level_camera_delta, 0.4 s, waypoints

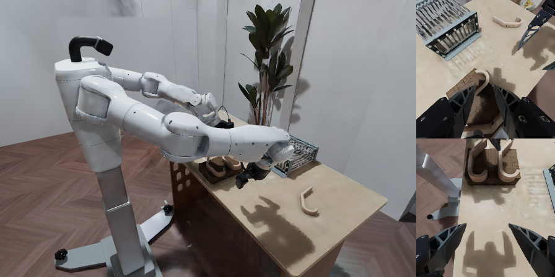R 164 602 715, -23 91 36, 84 0 54, 88. L 92 564 882, 46 88 -9, -19 -1 -98, 37. Camera 688, 0 49 87, 100 0 0

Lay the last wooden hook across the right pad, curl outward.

R500500500500500500501 L485488522500499500503
